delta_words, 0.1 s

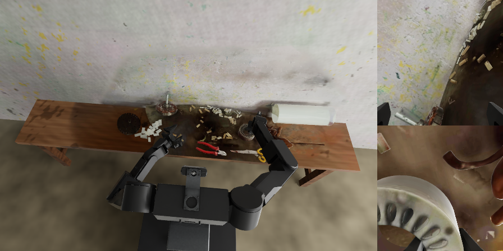R 428 1266 679, 6 99 9, 95 -2 -31, 28. L -49 1157 627, 60 15 78, 36 83 -43, 85. Camera 1327, 1 87 50, 100 -1 0

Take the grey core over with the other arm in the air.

R left 15 up 74 away 23 tipaway 6 ccw 3 tipleft 1 close 28 L right 34 down 5 tipaway 2 cw 4 tipleft 1 open 1
